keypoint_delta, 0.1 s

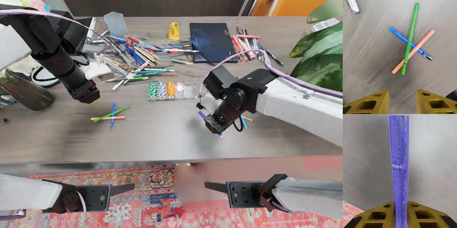R 158 478 173, -5 100 1, 78 3 62, 9. L -261 396 251, -1 100 5, 67 5 -75, 26. Camera 553, 1 91 42, 100 -1 0

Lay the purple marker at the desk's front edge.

R434508475511501511505499484 L518525511481498481497501482
